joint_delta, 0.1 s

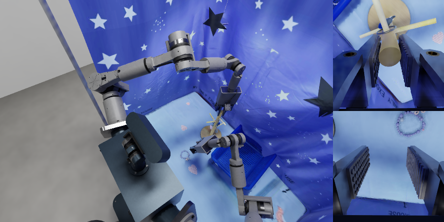R joints -47 103 62 -102 40 103 153, 305 68 140, 1 43 -90, -99 -11 -6, 39. L joints 146 -100 -78 -55 -36 -69 -61, 501 108 268, 0 1 -100, -84 54 1, 19. Camera -81 -212 1117, 32 48 -82, 83 -56 0

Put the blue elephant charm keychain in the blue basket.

R485469596446534513494501 L500500500500500500500494
